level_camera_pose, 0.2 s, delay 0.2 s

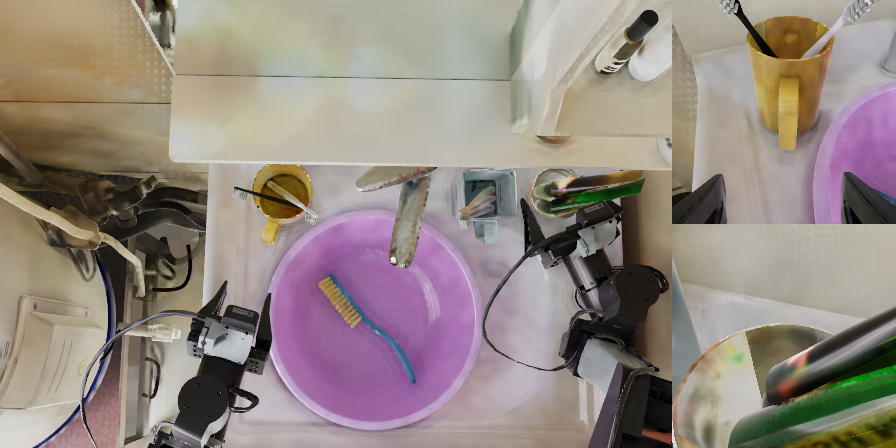R 305 1083 225, -34 14 93, 93 -4 35, 88. L -130 1031 78, 23 32 92, 96 7 -26, 57. Camera 1139, -1 99 17, 100 1 0
R576771306466514593593496535088 L467758270523532592596507474057

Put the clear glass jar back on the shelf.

R575771307467514593594496534084 L467758269523532592596507474058
